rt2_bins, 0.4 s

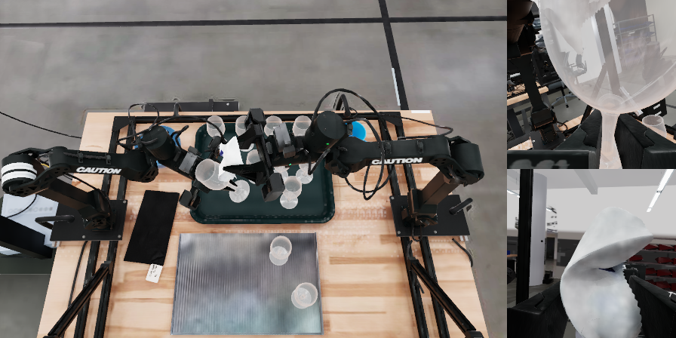R -9 60 466, -23 94 26, 97 22 5, 39. L -4 62 312, -50 -86 8, -85 47 -25, 8. Camera -302 4 1047, 42 1 -91, -1 -100 -1

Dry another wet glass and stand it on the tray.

0 128 128 128 128 128 128 143 129 129 128 127 143 152 255
